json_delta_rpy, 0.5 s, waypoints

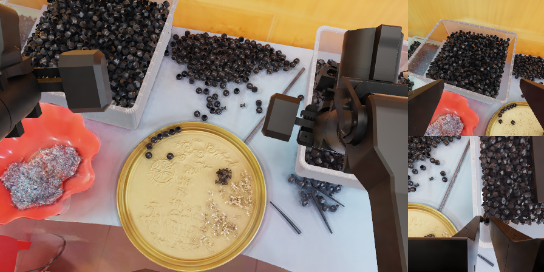R 383 -138 176, 36 -4 -93, -8 -100 1, 8. L 341 243 316, 73 19 -65, 24 -97 -1, 86. Camera 166 6 657, 34 7 -94, 20 -98 0

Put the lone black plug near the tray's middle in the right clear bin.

{"right": {"position": {"x": 46.9, "y": -54.5, "z": -52.1}, "rotation": {"roll": 0.5, "pitch": 6.8, "yaw": -6.5}, "grip": 0.01}, "left": {"position": {"x": -0.2, "y": 0.0, "z": -0.2}}}
